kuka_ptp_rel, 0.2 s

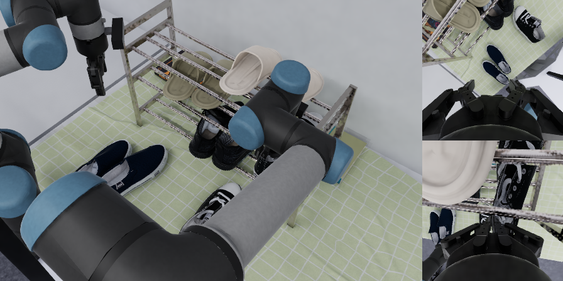R joints -180 -92 109 -108 -83 -5, 464 -132 265, 1 13 -99, 10 -99 -13, 6. L joints -205 -116 110 -83 -90 18, 329 291 364, -2 0 -100, -69 -73 1, 85. Camera -90 -412 1065, 49 40 -78, 63 -78 0

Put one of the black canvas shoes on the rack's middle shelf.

R: PTP_REL {A1 0.01, A2 0.33, A3 -0.44, A4 0.12, A5 0.00, A6 0.01}
R: GRIP(0.3)
